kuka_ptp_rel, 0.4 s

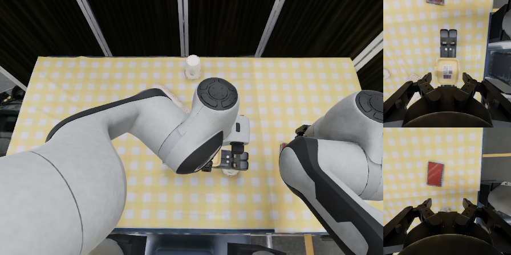R joints 3 -31 -14 -166 -10 135 44, 322 -305 178, -1 0 -100, -100 2 1, 85. L joints -17 -7 -25 -145 -4 138 6, 337 -50 172, 1 0 -100, -100 1 -1, 85. Camera 128 -24 841, 38 3 -92, 7 -100 -1

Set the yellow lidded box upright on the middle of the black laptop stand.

R: GRIP(84.5)
L: PTP_REL {A1 -0.26, A2 -4.38, A3 0.64, A4 2.51, A5 -1.73, A6 -6.68, A7 1.40}
